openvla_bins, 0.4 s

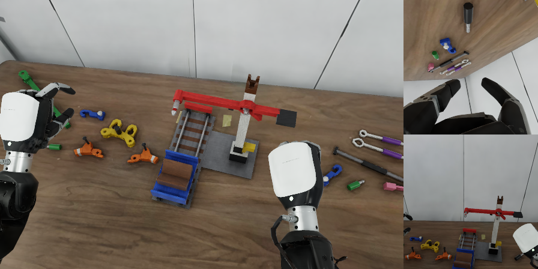R 215 56 673, 64 -13 75, -46 -86 24, 29, tips -9 131 178, -6 180 173, -12 129 110, -34 125 105, -51 127 109. L -294 -72 705, 55 -25 80, 17 -90 -40, 31, tips 53 131 170, 49 184 164, 41 132 105, 62 128 97, 78 128 96. Camera 759, -1 -47 -88

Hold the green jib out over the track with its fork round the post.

128 128 128 128 128 128 82 128 128 128 128 128 128 128 128 128 128 128 128 128 128 128 126 125 129 130 128 126 86 128 128 128 128 128 128 128 128 128 128 128 128 128 128 128
